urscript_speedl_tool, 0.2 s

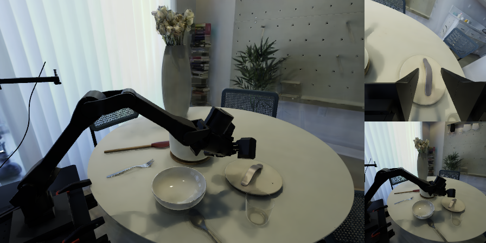R 196 367 589, 74 49 45, 65 -37 -67, 46. Camera 488, -1 39 92, 100 1 0

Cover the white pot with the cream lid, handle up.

speedl(in_tool([-0.079, 0.027, 0.125, 0.20, -0.19, -0.03]), a=5)
rq_move(119)
